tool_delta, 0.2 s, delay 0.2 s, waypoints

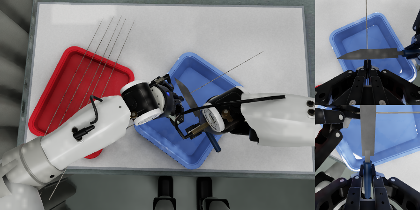R 117 653 45, -4 100 -8, 87 8 49, 15. L 52 667 114, 45 87 18, 45 -5 -89, 4. Camera 837, -1 99 15, 100 1 0

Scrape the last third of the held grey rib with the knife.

R498553492499501501485 L500500500500500500498
